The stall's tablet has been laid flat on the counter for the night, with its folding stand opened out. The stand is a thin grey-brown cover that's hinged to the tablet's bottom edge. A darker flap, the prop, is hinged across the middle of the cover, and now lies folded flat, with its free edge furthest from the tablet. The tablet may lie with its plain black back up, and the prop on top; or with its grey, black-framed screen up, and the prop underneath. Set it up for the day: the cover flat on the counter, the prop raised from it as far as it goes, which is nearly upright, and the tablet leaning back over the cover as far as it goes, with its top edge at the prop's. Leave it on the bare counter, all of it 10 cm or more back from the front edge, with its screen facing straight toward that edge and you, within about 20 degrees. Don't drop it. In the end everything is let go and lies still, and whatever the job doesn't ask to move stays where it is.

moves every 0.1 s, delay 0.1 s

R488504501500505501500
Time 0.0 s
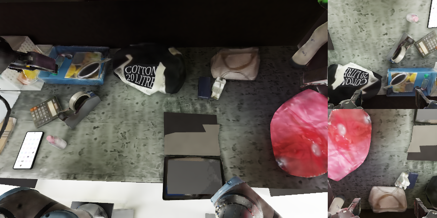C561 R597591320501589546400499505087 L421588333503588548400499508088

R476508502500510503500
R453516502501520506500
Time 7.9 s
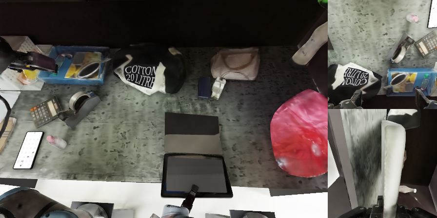C561 R528675268553515583501401517016 L421588333503588548400499508088

R500490500497502500490
R500495500
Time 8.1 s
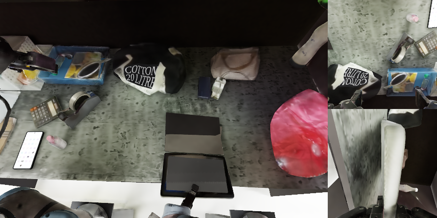C561 R528672268554517582501402520016 L421588333503588548400499508088

R500497500
hold
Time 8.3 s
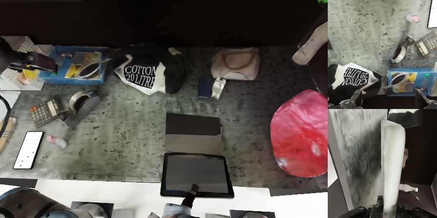C561 R528671267555518582501402520016 L421588333503588548400499508088

hold
hold
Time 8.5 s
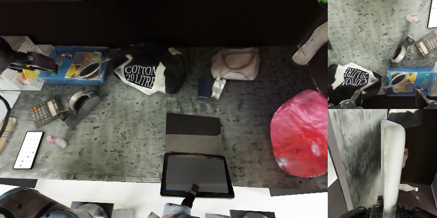C561 R528671267555518582501402520016 L421588333503588548400499508088

hold
hold
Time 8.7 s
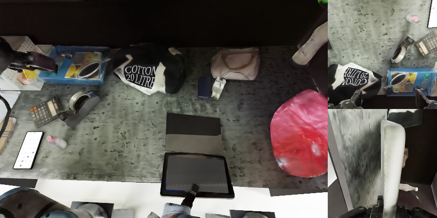C561 R528671267555518581502402520016 L421588333503588548400499508088

hold
R498486501495503501490
R496471502490506502490
R492444506481513504490
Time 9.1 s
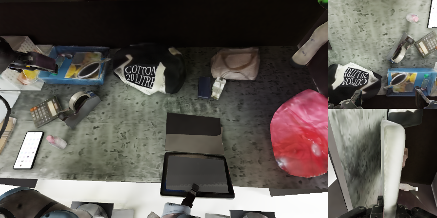C561 R527670268556519581502402521016 L421588333503588548400499508088

R489423510473518506490
R487403521467523509490
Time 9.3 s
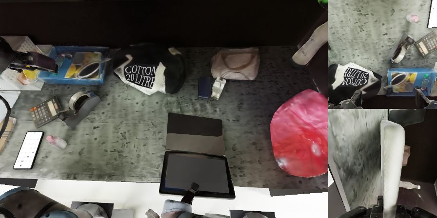C561 R527665268559525577504404527016 L421588333503588548400499508088

R486390530463527511490
R487383543460531516490
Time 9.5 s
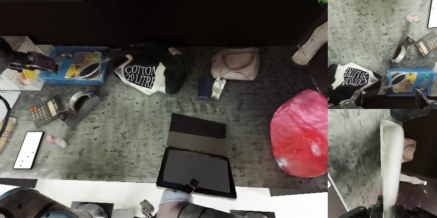C561 R525654270565536567510408539016 L421588333503588548400499508088

R488379553459535519490
R489386560461543524490
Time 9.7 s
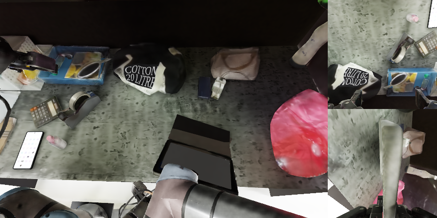C561 R523640275571549551521417551016 L421588333503588548400499508088

R489393564464550527490
R492409565469558531490
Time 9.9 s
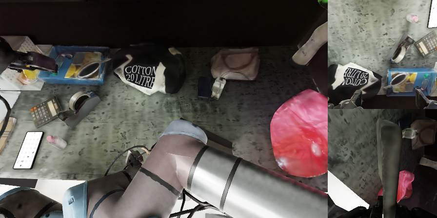C561 R521626282573562529537429560016 L421588333503588548400499508088

R493423566473565533490
R493442562480571535490
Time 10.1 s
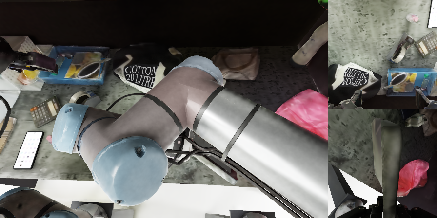C561 R520615289568573502559443557016 L421588333503588548400499508088

R492456559485576535490
R491469551492579535490
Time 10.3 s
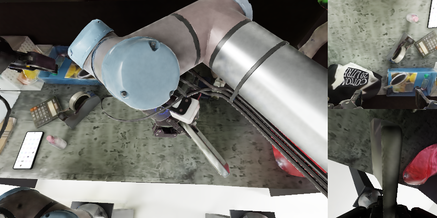C561 R519607297554581476581458541016 L421588333503588548400499508088

R490478546497582535490
R489487541504583534490
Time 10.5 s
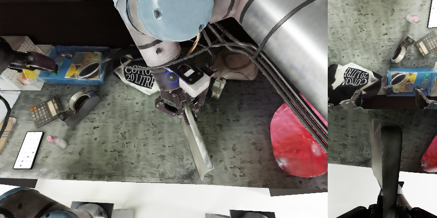C561 R518604303531585458595472514016 L421588333503588548400499508088

R489492537509583534490
R490499532515582532490 L505508503499500498500
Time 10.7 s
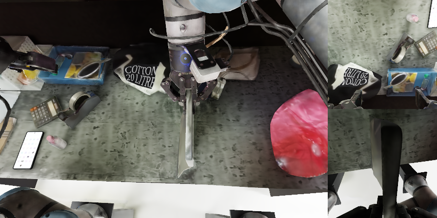C561 R517602307503588453597485479016 L421588333503588548400499508088

R491504529520580530490 L511515506497501496500
R494513524526577527490 L521531511494502492500
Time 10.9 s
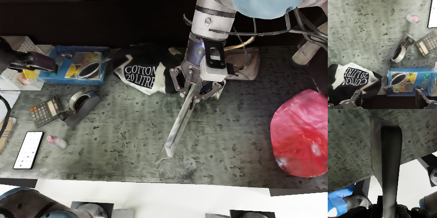C561 R516602311476589462585500447016 L421588333504588547400500508088

R497521519532574525490 L530543516492502489500
R497532512535567520490 L539557520489503485500
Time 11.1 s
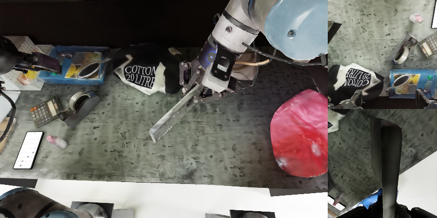C561 R515603315457589482562515423016 L424591334506589546400502509088

R496540506537561516490 L546566523487504483500
R496549494533549511490 L551573524486504481500
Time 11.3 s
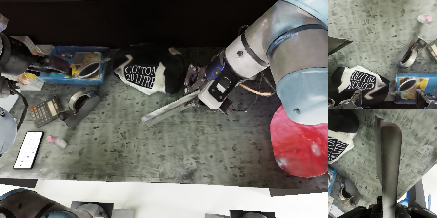C561 R515606317449585509535530411016 L428597337512590542401508510088

R496556484530540508490 L554576524485504480500
R496554470517528504490 L556578524485504480500
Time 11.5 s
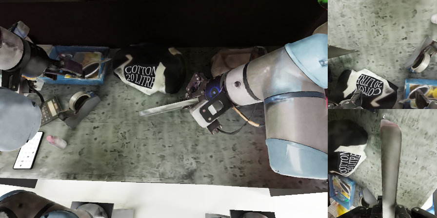C561 R514612317450580531514544411016 L434606340520591536402517511088

R497550460505518503490 L558578523485504479500
R497545459489510502490 L559578522485504479500
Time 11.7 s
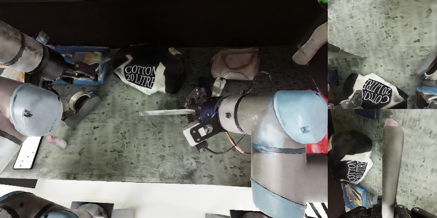C561 R514619314453576546501552415016 L441615343528591530404526511088

R498543462477505502490 L560577521485504479500
R499542474466502502490 L560577520484504479500
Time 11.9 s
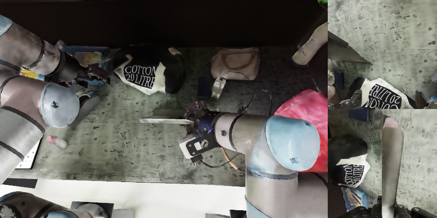C561 R514624309455576546496550413016 L448624346536590524407535511088

R500542485458500503490 L561577519484504479500
R502542502452499504490 L561576518484504479500
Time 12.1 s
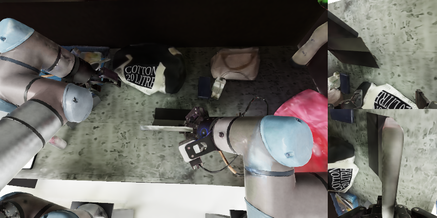C561 R514630305455582536495538408016 L455634348545588518411543510088

R503544514449499505490 L562576517484504479500
R505547528448499507490 L563575516485504480500
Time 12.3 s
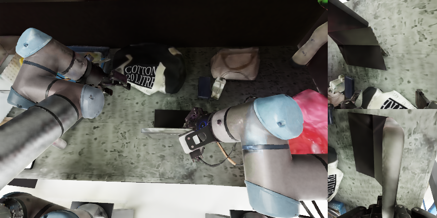C561 R514635305454586520495519402016 L463643351553584511415552509088

R506549539448499507490 L564575515485504480500
R506550543451498508490 L562572513489503485500
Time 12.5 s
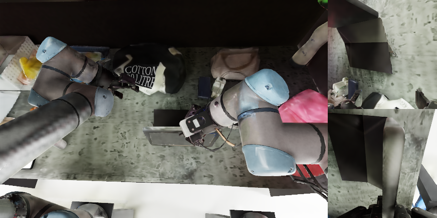C561 R514640307452587500495497400016 L470652353560580505420559506088

R506550543454498508490 L560569512492502490500
R505547539461498507490 L549564508496501494500
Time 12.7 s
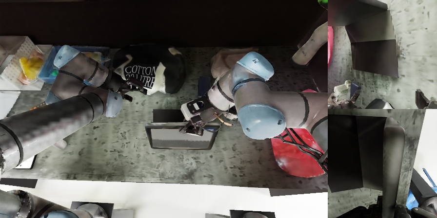C561 R515646313449584482496476403016 L478661355565576500424565504088

R504543534467498506490 L539562505498501497500
R503537528474498505490 L532555502
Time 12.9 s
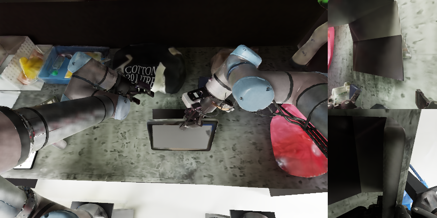C561 R516652317447578467498459409016 L484668356568574498426568503088

R502531523479499504490 L527550499
R501523517485499502490 L530538498
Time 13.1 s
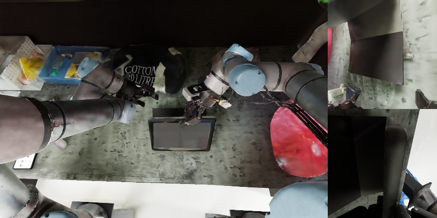C561 R516657321446572457499449414016 L488675357568573497427568503088

R499517512489499501490 L534528498
R497515508492499498490 L529517498
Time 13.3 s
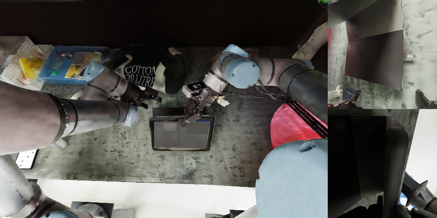C561 R517660323445568452500443418016 L492680357568573497427568503088

R494515506494499495490 L523510498
R493515504495500493490 L515505499
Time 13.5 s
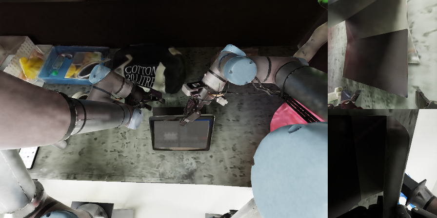C561 R516661324445567450500440420016 L496683356568573497427568503088

R492516503496500492490 L509503500
R494512503497500494490 L505502500
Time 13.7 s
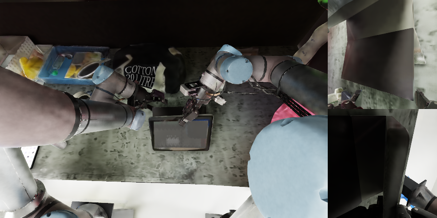C561 R516663325447567448499438421016 L498683356568573497427568503088

R496509502498500496490 L503501500
R497505501
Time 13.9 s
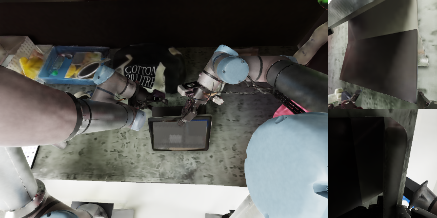C561 R515665325449568447496437422016 L498684356568573497427568503088

R498503500
R499502500
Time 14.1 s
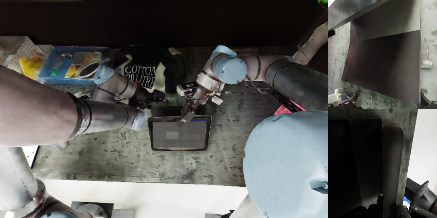C561 R515665325450568447496437423016 L499684356568573497427568503088

hold
hold
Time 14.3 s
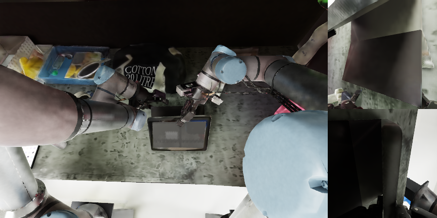C561 R514666325450568447496437423016 L499684356568573497427568503088

hold
hold
R499500500500500500523
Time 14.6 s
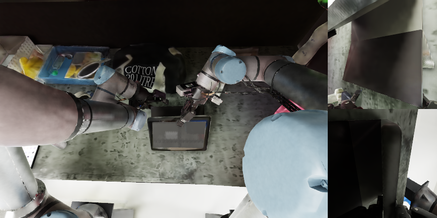C561 R514666326450568447496436423016 L499684356568573497427568503088

R499500500500500500523
R499500500500500500523
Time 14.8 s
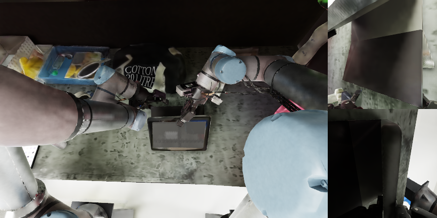C561 R514666326450568447496437423016 L499684356568573497427568503088

R500500500500500500523
R500500500500500500523
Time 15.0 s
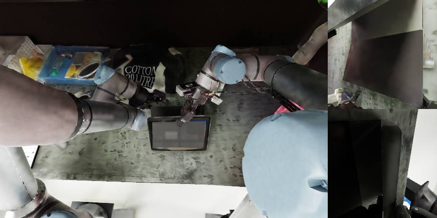C561 R514666326450568447496437423024 L499684356568573497427568503088

R500500500500500500507
hold
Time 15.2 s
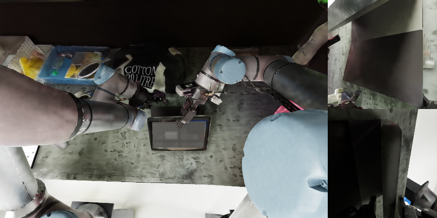C561 R514666326450568446496436423039 L499684356568573497427568503088

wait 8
R506490509 L498496496500499500500
R512480519 L497493491500498500500
R523467527 L497483487
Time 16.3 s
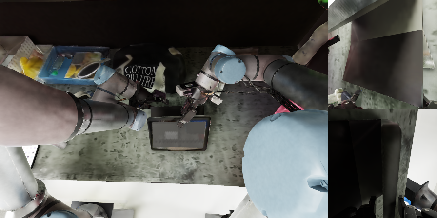C561 R514665326450568447496437423039 L499684356568573497427568503088

R533456533 L498474485
R545456524505500500500 L500466480
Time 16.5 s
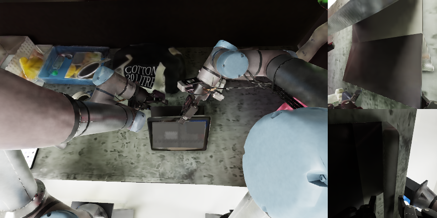C561 R517662329450568447496437423039 L498682354568573498427568502088

R554459514509500500500 L501461476
R563465502516500499512 L502461470
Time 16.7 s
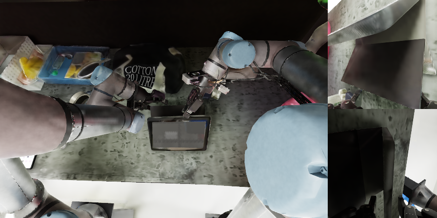C561 R521656333450569447496437422039 L498678352568573498427568502088

R569470494522500499512 L503462466
R574475487525500499525 L502467463
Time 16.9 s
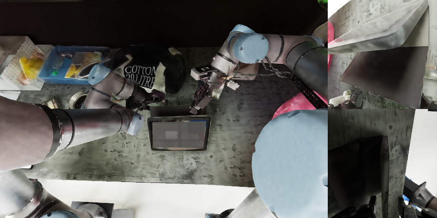C561 R529652334450572451496442419039 L498673349568573498427568502088

R578477483527500499525 L502472462
R579479481527500499532 L501479465
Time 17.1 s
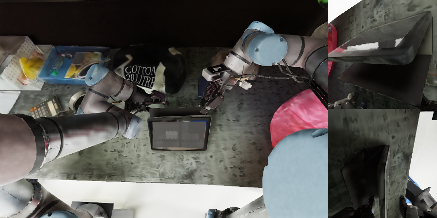C561 R537648333450577459495451413047 L498669345568573498427568502088

R579480479527500499525 L500484469
R569483481523500499531 L500490474
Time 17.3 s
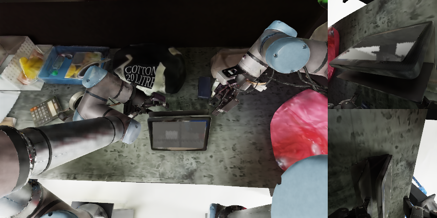C561 R547646331451581468495461408060 L499666340568573498427568502088

R558486483520500499523 L499493479
R540491488514500499519 L500496484
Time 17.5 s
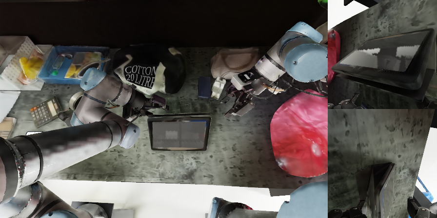C561 R556643328451584477495471404072 L498665337568573498427568502088

R524494492509500499511 L500497488
R513497495505500499507 L500499492
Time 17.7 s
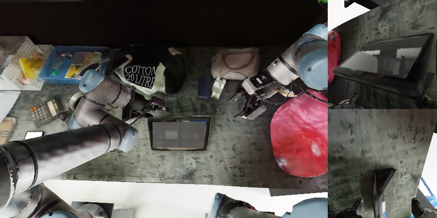C561 R561642327451585483495477403084 L498664335568573498427568502088

R506499497 L500499495
R503500498 L500500497
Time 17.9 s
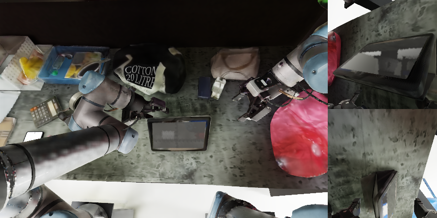C561 R563641326451586485495480402087 L498664334568573498427568502088

R502500499
hold
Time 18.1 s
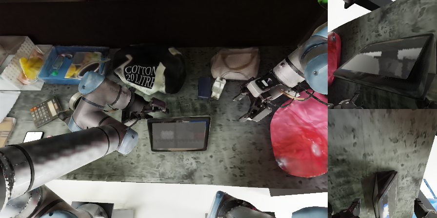C561 R564641326451586485495481402087 L498664334568573498427568502088

hold
hold
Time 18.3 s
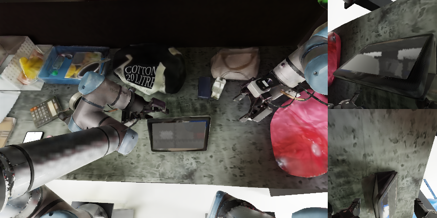C561 R564641326452586486495481402087 L498664334568573498427568502088

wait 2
L499500504
L499500509
L488493513500500502500
L477486517500500504500
L462478513500500508500
